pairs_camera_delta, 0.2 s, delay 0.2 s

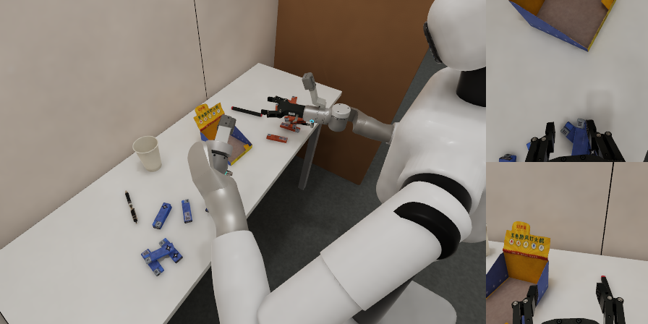R 90 -210 1011, -94 -22 28, 35 -71 61, 72. L -86 39 834, -11 15 98, 97 22 7, 40. Camera 750, -1 -67 -74

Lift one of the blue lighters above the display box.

L: position x=-7 y=+34 z=-15 rotation rx=-17.1 ry=+5.0 rz=+2.8 grip=-1
